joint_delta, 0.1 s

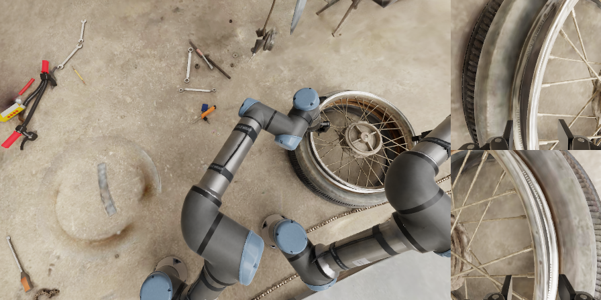R joints -164 -133 -47 -107 109 -53, 154 -947 199, 24 36 -90, -36 -83 -43, 50. L joints -141 -133 -55 -70 68 -30, 340 -531 198, -17 -39 -91, -36 -83 42, 50. Camera 163 -61 1051, 27 -10 -96, -35 -94 0

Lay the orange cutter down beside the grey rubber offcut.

R501503533466500501499 L499503531465500499500
